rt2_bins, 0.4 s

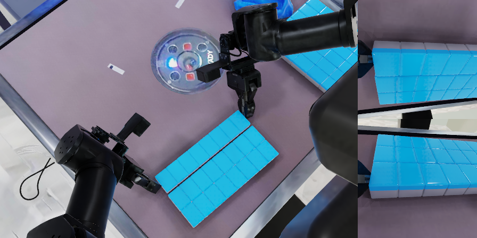R 281 -183 25, -64 34 -68, 72 -4 -69, 0. L 298 141 25, -67 -29 -69, -72 2 69, 0. Camera 138 199 972, 25 -23 -94, -67 -74 0

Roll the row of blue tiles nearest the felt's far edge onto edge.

0 129 128 137 126 76 127 255 129 128 137 126 75 129 255
